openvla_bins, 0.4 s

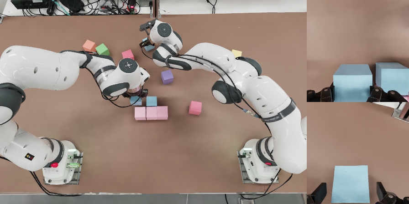R -27 -394 1207, -24 -14 96, 88 -46 15, 86. L -97 -23 1024, -1 34 94, 100 0 1, 53. Camera 1039, -1 -35 -94

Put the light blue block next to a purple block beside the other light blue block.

130 132 132 128 127 127 255 128 139 141 128 128 128 36
